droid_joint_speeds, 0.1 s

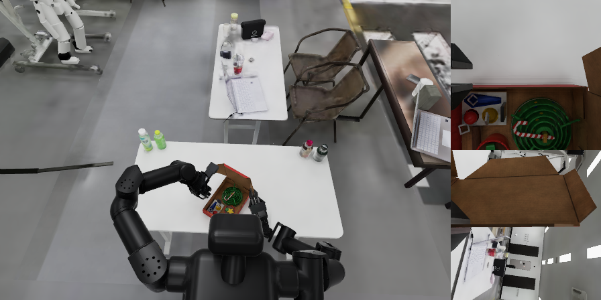R joints -19 -39 73 -81 -21 -38 -43, 454 -110 138, 94 31 13, 29 -95 15, 3. L joints -85 40 -106 -94 127 53 42, 429 136 128, 14 -8 -99, -52 -86 0, 17. Camera -103 28 1376, 55 1 -84, 3 -100 1

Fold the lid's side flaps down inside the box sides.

[0.00, 0.00, 0.00, 0.00, 0.00, 0.00, 0.00, 1.00, -0.35, 0.13, 0.12, -0.05, -0.65, 0.66, -0.78, 0.83]
